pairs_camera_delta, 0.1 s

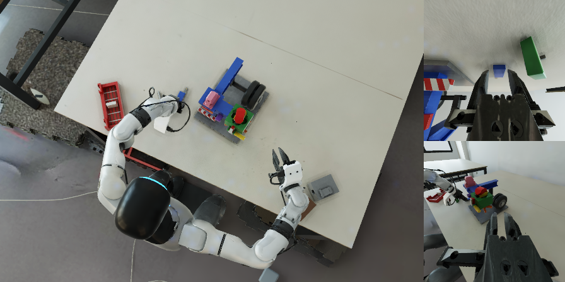R 204 34 1204, -29 -86 41, 96 -29 7, 16. L -127 -150 1457, 23 -24 94, -91 -41 11, 39. Camera 1398, 0 -23 -97

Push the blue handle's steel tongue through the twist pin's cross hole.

R: position x=+0 y=+0 z=+0 rotation rx=+0.0 ry=+0.0 rz=+0.0 grip=-1 | L: position x=-3 y=+0 z=+1 rotation rx=+0.1 ry=-0.8 rz=+0.4 grip=-1
